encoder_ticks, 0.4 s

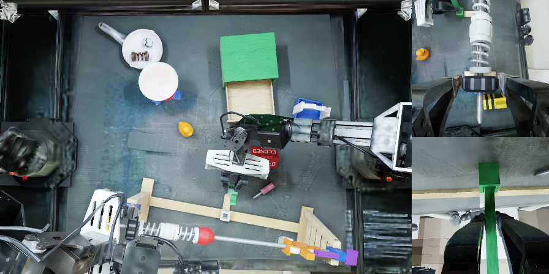R joints -9 16 22 49 62 64, -94 -71 72, -66 10 -74, -17 -98 2, 12. L joints -25 -7 -6 5 85 -16, -139 121 307, -5 -32 -95, -99 16 0, 45. Camera -9 -22 846, 7 2 -100, 1 -100 -2
1940,2225,2298,2609,2753,2775,12,1764,1973,1977,2106,3010,1862,45

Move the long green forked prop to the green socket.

1941,2225,2302,2614,2748,2764,34,1764,1973,1977,2106,3010,1862,0
